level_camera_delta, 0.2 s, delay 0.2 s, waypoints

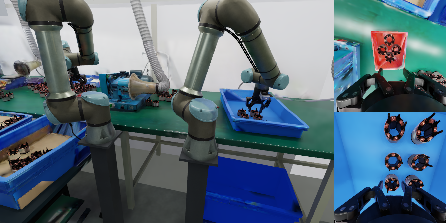R 551 475 1115, 2 98 21, -99 0 10, 63. L -616 377 1301, -1 93 37, -100 0 -1, 69. Camera 519, 0 40 92, 100 0 0

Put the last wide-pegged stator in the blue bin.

R483404510500499499504 L500500500500499500501
